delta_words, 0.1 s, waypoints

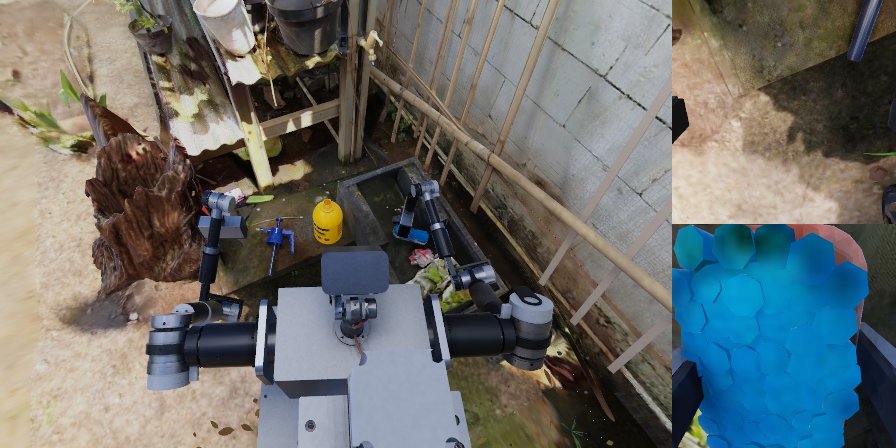R 289 1331 791, -1 100 -1, 28 1 96, 48. L -397 1190 652, 0 100 0, 100 0 0, 82. Camera 1450, 0 85 53, 100 0 0

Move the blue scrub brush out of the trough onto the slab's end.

R right 2 up 26 away 3 cw 4 close 43 L right 0 tipaway 0
